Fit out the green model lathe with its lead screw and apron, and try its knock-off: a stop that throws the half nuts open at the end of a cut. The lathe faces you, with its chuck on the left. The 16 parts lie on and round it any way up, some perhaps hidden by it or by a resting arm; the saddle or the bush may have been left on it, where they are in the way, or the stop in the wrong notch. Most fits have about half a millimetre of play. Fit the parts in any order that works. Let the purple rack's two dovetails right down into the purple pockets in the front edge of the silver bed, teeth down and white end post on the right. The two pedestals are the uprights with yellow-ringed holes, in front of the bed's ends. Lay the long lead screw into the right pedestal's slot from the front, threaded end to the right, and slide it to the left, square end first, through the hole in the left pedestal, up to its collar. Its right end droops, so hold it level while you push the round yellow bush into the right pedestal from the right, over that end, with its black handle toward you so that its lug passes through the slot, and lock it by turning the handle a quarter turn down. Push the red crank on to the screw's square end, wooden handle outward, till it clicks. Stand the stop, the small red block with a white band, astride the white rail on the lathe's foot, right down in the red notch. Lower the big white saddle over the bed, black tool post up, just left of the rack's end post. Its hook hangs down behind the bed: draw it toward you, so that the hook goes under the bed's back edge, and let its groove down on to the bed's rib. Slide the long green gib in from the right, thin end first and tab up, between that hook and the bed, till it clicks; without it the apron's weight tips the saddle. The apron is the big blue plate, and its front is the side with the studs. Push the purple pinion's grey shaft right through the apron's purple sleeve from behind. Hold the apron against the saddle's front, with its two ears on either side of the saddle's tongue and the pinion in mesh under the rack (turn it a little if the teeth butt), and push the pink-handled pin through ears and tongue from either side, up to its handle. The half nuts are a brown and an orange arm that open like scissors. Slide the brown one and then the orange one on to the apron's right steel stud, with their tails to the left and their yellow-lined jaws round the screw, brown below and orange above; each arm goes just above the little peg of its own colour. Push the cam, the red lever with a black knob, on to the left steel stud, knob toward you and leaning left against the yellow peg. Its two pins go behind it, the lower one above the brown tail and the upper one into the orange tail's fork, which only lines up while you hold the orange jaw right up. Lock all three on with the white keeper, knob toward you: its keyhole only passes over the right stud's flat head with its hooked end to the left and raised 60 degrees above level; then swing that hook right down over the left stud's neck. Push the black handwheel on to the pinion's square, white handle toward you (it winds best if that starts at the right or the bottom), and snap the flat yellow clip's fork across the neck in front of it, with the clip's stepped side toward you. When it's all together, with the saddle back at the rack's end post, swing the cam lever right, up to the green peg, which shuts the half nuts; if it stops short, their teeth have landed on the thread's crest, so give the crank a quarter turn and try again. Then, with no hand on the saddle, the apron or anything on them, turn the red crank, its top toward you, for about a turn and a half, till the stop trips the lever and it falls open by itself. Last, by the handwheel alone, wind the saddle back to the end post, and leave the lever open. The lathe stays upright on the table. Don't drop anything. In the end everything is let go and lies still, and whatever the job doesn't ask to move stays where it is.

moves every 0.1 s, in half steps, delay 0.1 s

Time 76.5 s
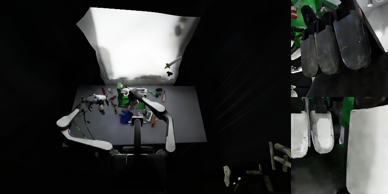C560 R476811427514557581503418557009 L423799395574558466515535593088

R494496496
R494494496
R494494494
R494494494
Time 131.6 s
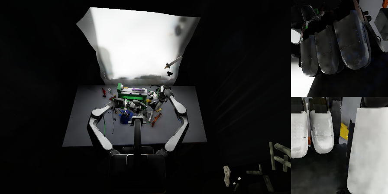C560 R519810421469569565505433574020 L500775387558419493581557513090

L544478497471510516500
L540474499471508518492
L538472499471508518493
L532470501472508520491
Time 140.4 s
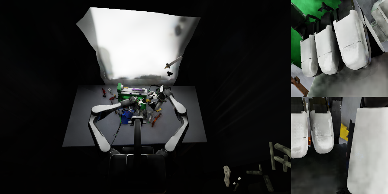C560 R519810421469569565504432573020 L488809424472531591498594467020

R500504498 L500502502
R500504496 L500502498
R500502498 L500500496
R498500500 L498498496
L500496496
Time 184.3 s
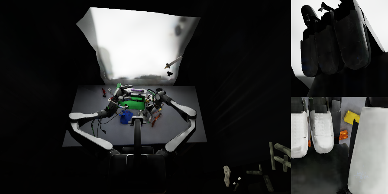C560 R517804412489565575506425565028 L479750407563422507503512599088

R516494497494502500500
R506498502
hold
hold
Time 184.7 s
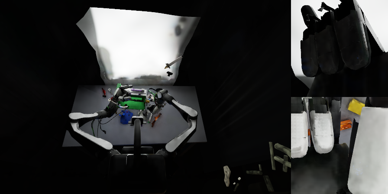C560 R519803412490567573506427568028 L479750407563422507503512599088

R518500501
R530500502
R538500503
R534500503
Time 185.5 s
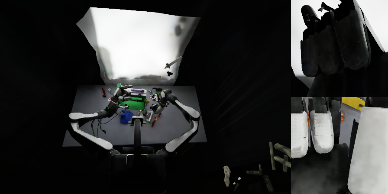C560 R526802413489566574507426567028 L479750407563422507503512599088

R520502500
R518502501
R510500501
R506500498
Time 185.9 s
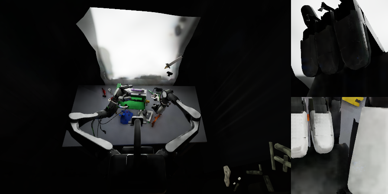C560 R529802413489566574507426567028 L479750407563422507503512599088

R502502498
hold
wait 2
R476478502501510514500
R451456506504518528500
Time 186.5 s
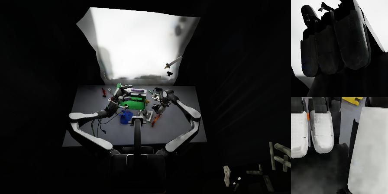C560 R529802413490567574511427568028 L479750407563422507503512599088

R445444510505522535500
R447442510503522534500
R455444509501522534500
R461444511501524532500
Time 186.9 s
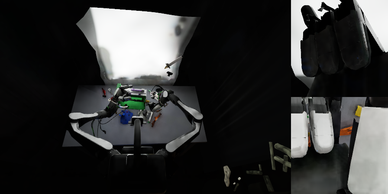C560 R518791414486563576539433563028 L479750407563422507503512599088

R467446511499524532500
R467444509499524532500
R473446512498526530500
R475446512496524530500
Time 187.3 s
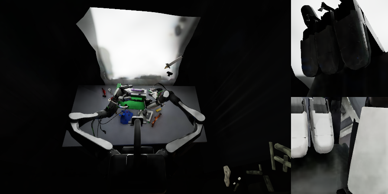C560 R511780416487562577563445555028 L479750407563422507503512599088

R481448513494524530500
R485450513494526530500
R489452515494528530500
R491454515492526529500
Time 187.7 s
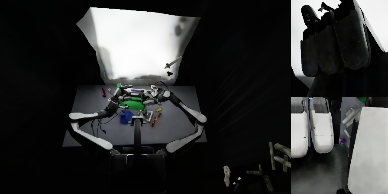C560 R508771419487564576582464544028 L479750407563422507503512599088

R495458518490526527500
R501462518490528527500
R502464520490528527500
R507468519488528527500
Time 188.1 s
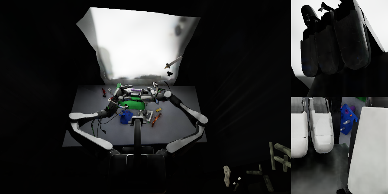C560 R507764423489568573594485529028 L479750407563422507503512599088

R508472521486528525500
R510476521484528525500
R514478523486526525500
R516482523484528523500
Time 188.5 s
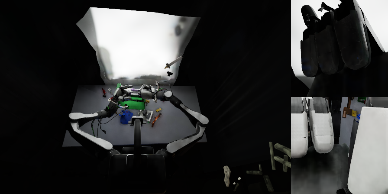C560 R509759427489574566599505511028 L479750407563422507503512599088

R518488523482528521500
R516488523484528523500
R520494526484528523500
R528500528482530521500
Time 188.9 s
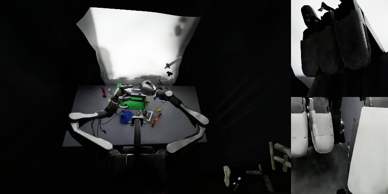C560 R513757431488580558597522490028 L479750407563422507503512599088

R530506526480530519500
R528510524478530518500
R528512522481528517500
R525512520485524513500
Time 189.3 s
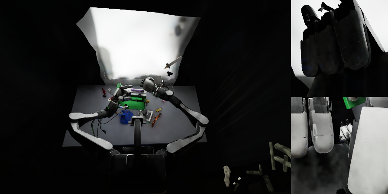C560 R518759435488587548589531467028 L479750407563422507503512599088

R521510516487518509500
R515510513489514507500
R513508511492512505500
R511508509494512506500
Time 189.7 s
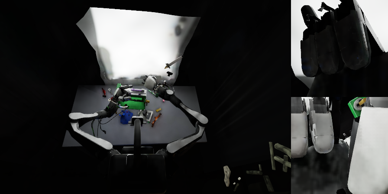C560 R521761438488590542583533455028 L479750407563422507503512599088

R511508509494510506500
R510510507492510505500
R511508507494510504500
R508504505496506502500
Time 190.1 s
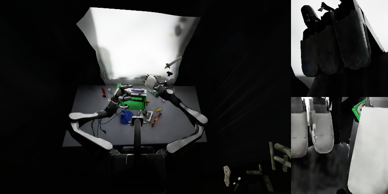C560 R523762439487591539578534448028 L479750407563422507503512599088

hold
hold
hold
hold
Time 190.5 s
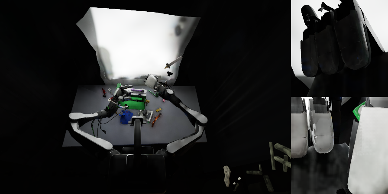C560 R524762439487591538578533447028 L479750407563422507503512599088

R511512507491512507500
R525524514481524513500
R535532517477530512500
R537536515475532512500
R535540513475530512500
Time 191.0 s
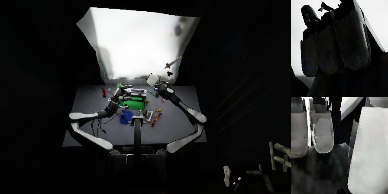C560 R529768442484595527564531429028 L479750407563422507503512599088

R533542511475530510500
R532544506475530510500
R530544504473530508500
R530544500473528508500
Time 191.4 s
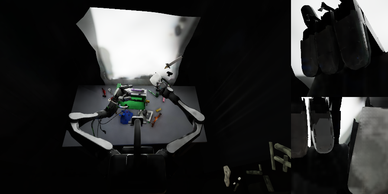C560 R535776443480597513545521413028 L479750407563422507503512599088

R528546498473528508500
R526548496471528508500
R525548494471528508500
R521546492471528506500
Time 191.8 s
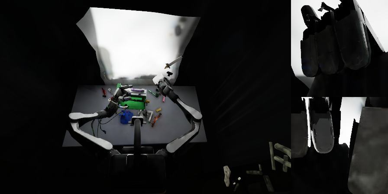C560 R540785442474597498527505404028 L479750407563422507503512599088

R519546487469528506500
R513546483469526508500
R509544483469524508500
R508542479467524505500
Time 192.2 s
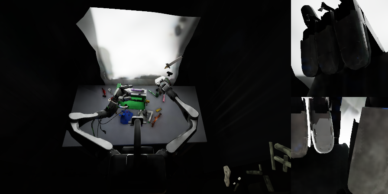C560 R542794438467593482509485402028 L479750407563422507503512599088

R504542478467524507500
R496540476467522507500
R494536473467522507500
R486532473467522511500
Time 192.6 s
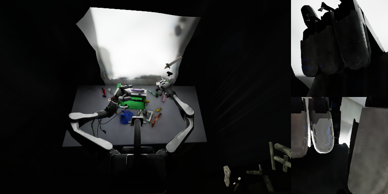C560 R541802433457584468496462407029 L479750407563422507503512599088

R482530473467520511500
R476526472467518513500
R470522470467518515500
R462516471467516517500
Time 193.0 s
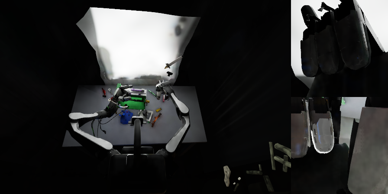C560 R536807427443569456491441420029 L479750407563422507503512599089

R458512473468514520500
R450510478475514518500
R451508482481510515500
R465506489487506509500
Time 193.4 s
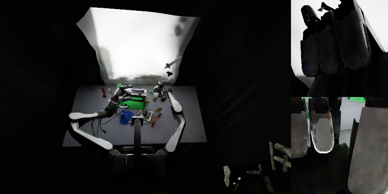C560 R526808422431552450493426433029 L479750407563422507503512599089

R468506494494502504500
R472508496
R472508494
R474508494
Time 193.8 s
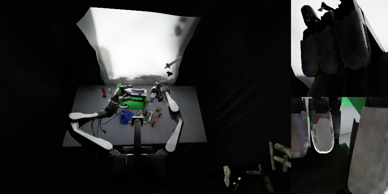C560 R521809421429549449493424435029 L479750407563422507503512599089

R480506494
R486504497
R488504497
R486504499
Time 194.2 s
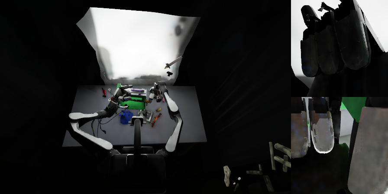C560 R519810420430549449493424435029 L479750407563422507503512599089

R484506497
R482504497
R490504497
R494502500
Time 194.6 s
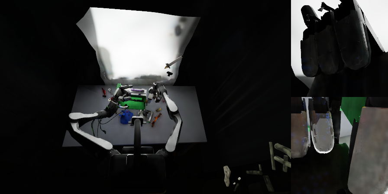C560 R516810420430549449493424435029 L479750407563422507503512599089

hold
hold
hold
hold
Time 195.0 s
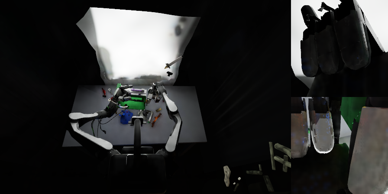C560 R515811419430549448494424435029 L479750407563422507503512599089

R500502500502500500469
R500502500502500500469
R500500498500498498482
R502502500500500498484
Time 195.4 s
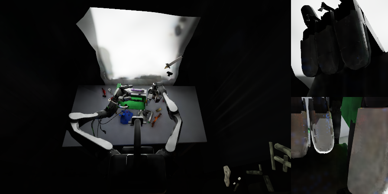C560 R515811419430549449494424435021 L479750407563422507503512599089

R502500500500500500484
R502500500500500500484
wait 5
R502500502502502502490
R500500502
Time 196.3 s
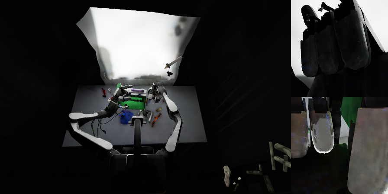C560 R515811419430549449494424435021 L479750407563422507503512599089

R500500502
R498498504
R498496506506500500490
R496496504508500499490
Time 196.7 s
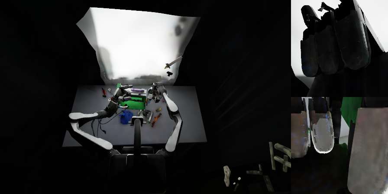C560 R515811419429550449494424435021 L479750407563422507503512599089

R496496504510500499490
R496496504510500499490
R494496504508500499490
R494498504506498498490
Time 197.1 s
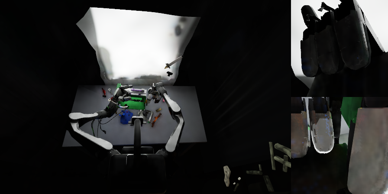C560 R515810419430554452492428431021 L479750407563422507503512599089

R494500502
R494500502
R496502502
R494500504502500504490
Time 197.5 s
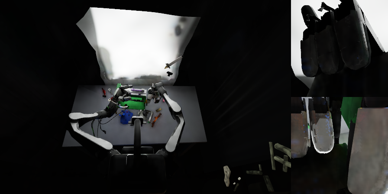C560 R515810419431554452492428431021 L479750407563422507503512599089

R492500503
R492500503
R490500501
R490500501
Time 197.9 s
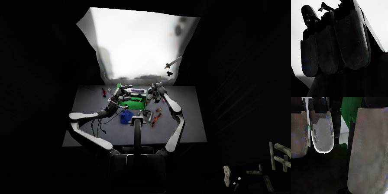C560 R515810419431554452493428430021 L479750407563422507503512599089

R490500501
R490500501
R490500501
R492500501
R494500502
R494500502
R496500502
R496500502
R496498502
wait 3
R498498504498502502490
R498498504496502502490
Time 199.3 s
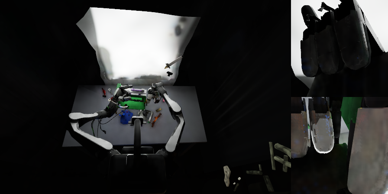C560 R515810419431554452493428431021 L479750407563422507503512599089

R496498504494500502490
R496498504494500502490
R496498504500502500490
R496496504
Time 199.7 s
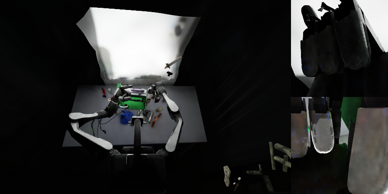C560 R515810419430552450492425434021 L479750407563422507503512599089

R498498504510500501490
R500500502514500501490
R502498500514498501490
R502500500514498499490
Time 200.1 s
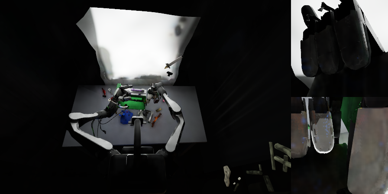C560 R514810419430554454492430429021 L479750407563422507503512599089

R502500500508498499490
R502502500
R502500502498500502490
R500500502494500502490
